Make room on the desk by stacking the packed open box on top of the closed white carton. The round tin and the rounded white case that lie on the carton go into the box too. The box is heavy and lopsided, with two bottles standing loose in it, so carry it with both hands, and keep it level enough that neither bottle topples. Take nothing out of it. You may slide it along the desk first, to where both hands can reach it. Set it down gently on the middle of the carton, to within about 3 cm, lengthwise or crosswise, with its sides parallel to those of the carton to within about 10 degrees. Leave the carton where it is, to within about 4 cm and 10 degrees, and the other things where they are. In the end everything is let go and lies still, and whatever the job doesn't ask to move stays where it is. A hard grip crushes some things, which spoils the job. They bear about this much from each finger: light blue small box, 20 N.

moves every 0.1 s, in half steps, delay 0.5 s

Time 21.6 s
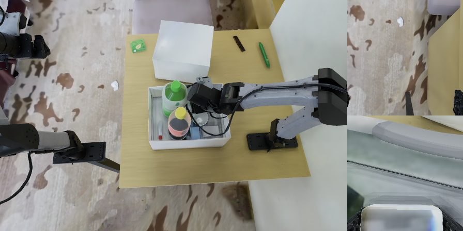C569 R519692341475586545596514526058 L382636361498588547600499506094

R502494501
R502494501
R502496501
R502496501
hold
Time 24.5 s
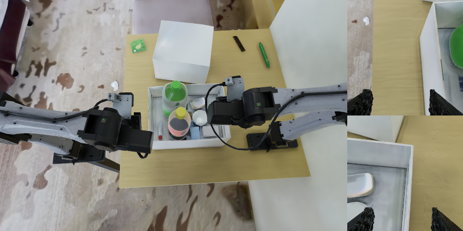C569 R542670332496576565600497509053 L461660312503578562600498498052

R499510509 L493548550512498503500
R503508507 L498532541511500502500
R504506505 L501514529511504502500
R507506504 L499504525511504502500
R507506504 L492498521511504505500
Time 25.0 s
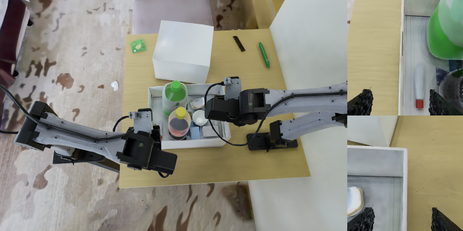C569 R542677338496574567600501505053 L472672309501573568600495505052

R507506504 L487492520510502506500
R508506503 L486488519512502507500
R506506501 L486488519511502509500
R504506500 L484488518511502509500
R502504501 L484488518511502509500
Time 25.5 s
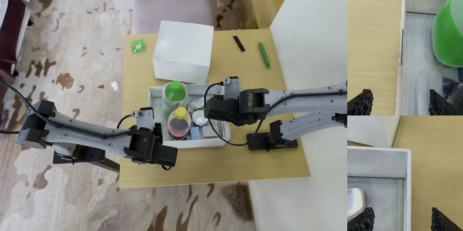C569 R541678338495574567600501505053 L473678312502573568600493505052

R502504501 L483490516509500508500
L484492511507500507500
L486494508505500508500
L488496504501500506500
L492496502
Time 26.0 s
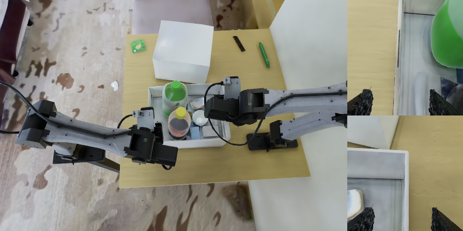C569 R542678338496574567600501505053 L474678313502572569600492505052

L494498501
L497498498
hold
hold
hold
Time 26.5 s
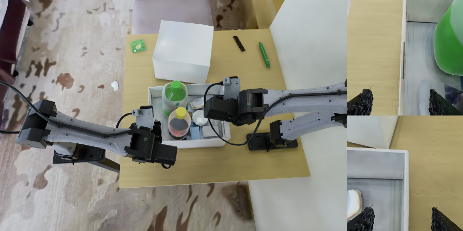C569 R542678339497574567600500505053 L472677314500569572600495504052

hold
hold
R503500499500500500471 L501502498500500500472
R506500499500500500471 L499502497500500500472
R506500499500500500461 L501500498500500500461
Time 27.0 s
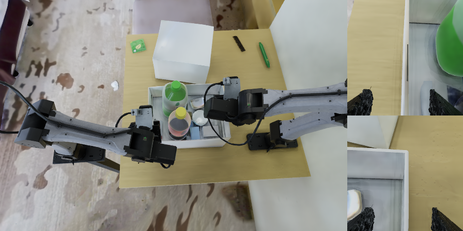C569 R542678339497574567600500505053 L472677315500569572600496504052

R504500500500500500476 L501500498500500500475
R503498499500500500492 L498500499499500502492
L494502499
L494500499
L494500499
R501492503502500501498 L496496500501498498497
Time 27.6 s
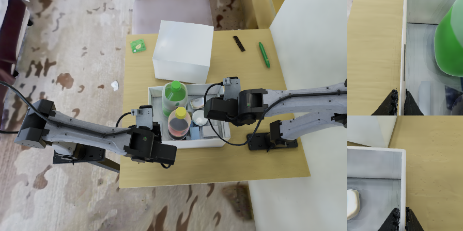C569 R542679339498574567600499504003 L472677315501569572600496503004

R498488503503500502498 L496490502504498498497
R496478507507500507498 L499478506506498494497
R493468512511500509498 L500464512510498492497
R492454514513500510498 L502448515514498490497
R489440517515502514498 L503432518517498487497
R489424517515502514498 L502414520517500487497
R491408518517502515498 L501398522517498487497
R494390517516502512498 L500380523517500487497
R497380520516504512498 L500366526518500486498
R505366522516506512498 L503352533519502484498
R510358525516506512498 L505342541521502485498
R520350529516510512498 L511334554521506485498
R528346531517512511498 L515326563521508485498
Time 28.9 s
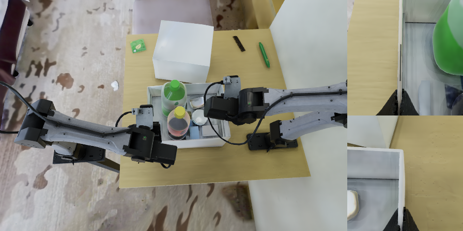C569 R542675339497574567600499505003 L472674314499570572600498503003

R533344537517514511498 L519326575521510485498
R537348542517516511498 L521326584522510483498
R537356551517516511498 L519334594522508483498
R537364558518516509498 L520342597523506481498
R525376570517514511498 L515356601523504479498
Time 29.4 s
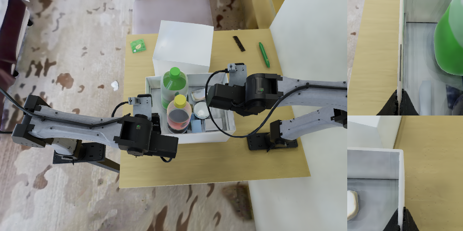C569 R544657341500574567600498502003 L473656317500570571600498502003

R514388579518510513498 L508366601522500476498
R500404594519508514498 L495380610523496474498
R495414607521506515498 L487386616524494473498
R488422622524506515498 L483400630527494472498
R487424631527508517498 L485406641529494473498
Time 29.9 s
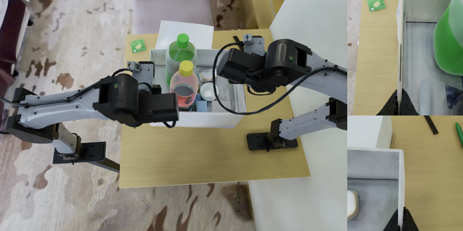C569 R549636349504574567600499495003 L477635331506570571600497494003

R490424637530508516498 L491410652532496471498
R492424638533510516498 L495410657535498470498
R496424639533512516498 L500406663539500468498
R500424637535512515498 L504396665542502467498
R506422631535514515498 L509394661544502466498
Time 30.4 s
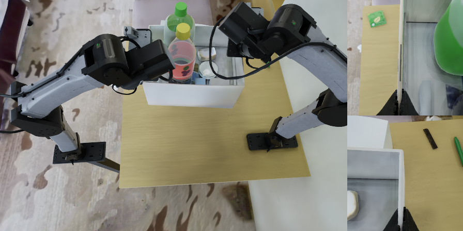C569 R546631367505577564600499494003 L474629350506573568600498493003

R512422625537514513498 L513390658545504465498
R512416613538516514498 L513380647547504466498
R512412606540516515498 L510372640550504465498
R511416592541514514498 L510374624551504468498
R511422582539514513498 L511380611549502469498
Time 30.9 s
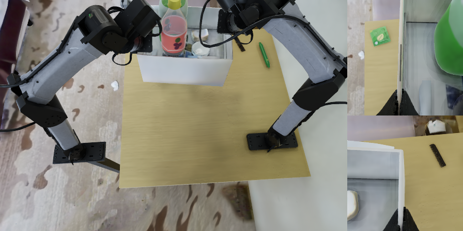C569 R542635389506578563600499491003 L470632374508574567600499490003

R513416562541512514498 L512374587550502465498
R515406552543510515498 L510364572553500464498
R513412543543510515498 L510368563553498464498
R512422541543508515498 L513380560551498463498
R509428539538508514498 L511384554547496466498
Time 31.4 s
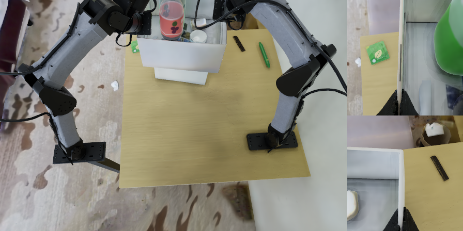C569 R542639403509578562599499487003 L469637391511575566599498486003

R508430533535506512498 L513392548543498465498
R506440528529506511498 L513406543535498470498
R508448526524506510498 L514420542531498472498
R505458522519504507498 L514436539525500478498
R506468520515504507498 L513450536520500479498
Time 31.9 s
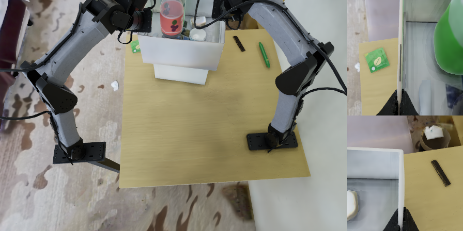C569 R543641406510576564599499485003 L469638395512573568599499484003

R506476518511504505498 L512466533515500483498
R505486515510502504498 L512482531511500486498
R506496513506502501498 L511496528506502490498
R505504510502502501498 L510512525501502494498
R505504510 L511510523501502494498
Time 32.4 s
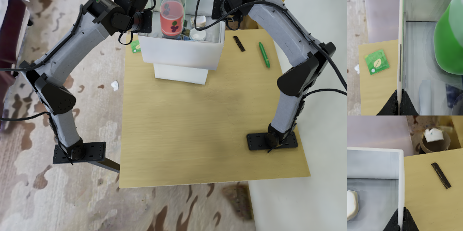C569 R543641406510575565599499485003 L469639396512572568599499484003

R505504510 L511510523501502494498
R505504510 L511510523501502494498
R505504510 L511508523503502492498
R505504510 L511510523501502494498
R504504509 L510508522501502494498
R505504510 L511508523501502494498
R505504510 L511508523503502492498
R502502504500500500522 L504504512500500496522
R500500500500500500522 L500500500500500500522
R500498500500500500536 L502498501502500501535
R492494497501500503521 L511492497503502499521
R489494498502498504511 L514488500505502496511
R488494500 L518486502507502497500
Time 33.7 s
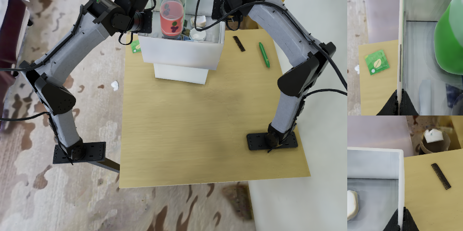C569 R543641406511575565599499485008 L469639396512572568599498484008

R488492500 L518486502508502495500
R487490502504498505500 L518486502508502495500
R486480496506498506500 L514476500508502495500
R487470490506500506500 L513466494508502495500
R489444477507500507500 L509442482508502495500
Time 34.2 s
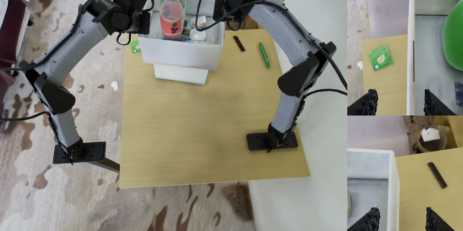C569 R544642406513576564599497485044 L467641395510574566599500485044

R486418461510500506500 L503420472508500495500
R489414458509500505500 L498416473508500495500
R495430459505502503500 L491438476
R523458463 L467474484499496506500
R544484466494504499500 L449492487495496509500
R548500468492504497500 L447500491496498507500
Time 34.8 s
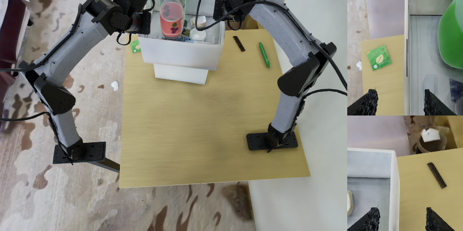C569 R543636405511574567599499486044 L468635393512573568599498484044

R548492468 L444494491
R535480474 L461478490
R518480483501498506500 L482470491507504497500
R504486490501496506500 L498472496506504494500
R500492493 L501480498505504496500
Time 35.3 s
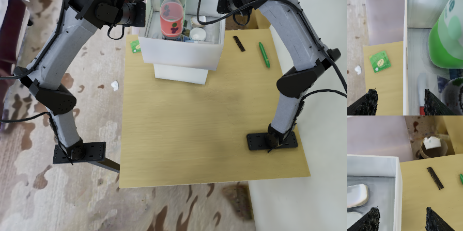C569 R546628399511573568599499485044 L464628390512572568599498485044

R500492493 L501480498505504496500
R500492493501498506500 L501480498505504496500
R499492494 L501480498505504496500
R499492494 L501480498505502496500
R498492499 L500482500505500496500
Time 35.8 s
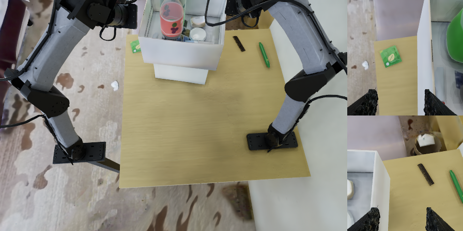C569 R550626397512572568599498484044 L459628389509573568599500486044

R497496501 L499486502
R496498502 L501488503
R497500505 L501492503
R497500505 L501492503
R498500503 L501494503
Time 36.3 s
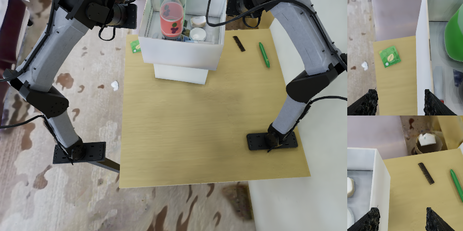C569 R550625395510573568599500485044 L459627389511573568599500484044

L501496503
hold
hold
hold
hold
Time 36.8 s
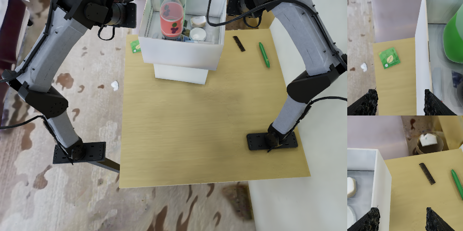C569 R550625396510572568599501485044 L459626389512572569599499484044

hold
hold
hold
hold
hold
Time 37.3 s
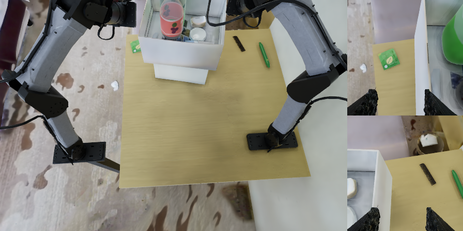C569 R550625396510572568599501485044 L459625389512571569599499484044

hold
hold
hold
hold
hold
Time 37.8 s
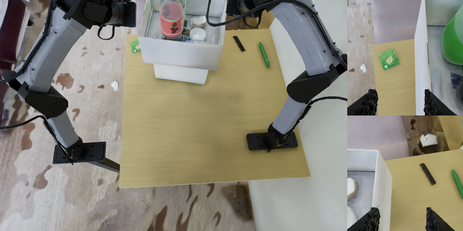C569 R550625396510572568599501485044 L459625389512571569599499484044

done
